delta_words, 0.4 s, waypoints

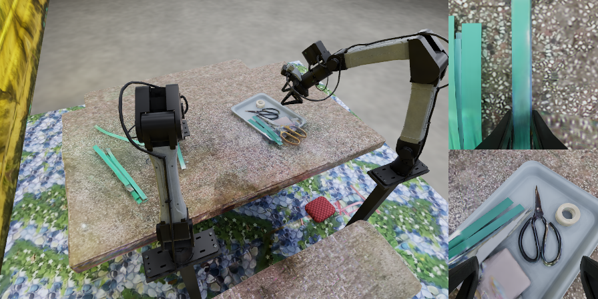R 245 593 854, -68 72 12, 18 2 98, 92. L -196 701 711, -15 91 38, 95 2 33, 18. Camera 715, 0 73 68, 100 0 0

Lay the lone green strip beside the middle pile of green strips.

R right 0 close 1 L right 1 up 4 near 1 tipaway 1 open 12
